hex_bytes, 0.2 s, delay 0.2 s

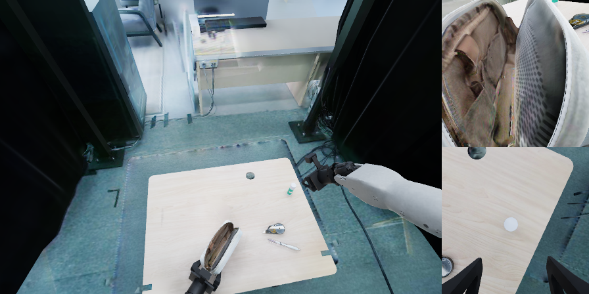R 387 830 480, -27 88 39, 82 0 57, 60. L -29 1000 183, 48 29 82, 85 9 -53, 77. Base. Camera 1036, 0 78 62, 100 -1 0

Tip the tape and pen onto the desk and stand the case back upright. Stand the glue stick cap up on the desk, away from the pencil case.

8008008008008008005557FA804800800800800000800800800
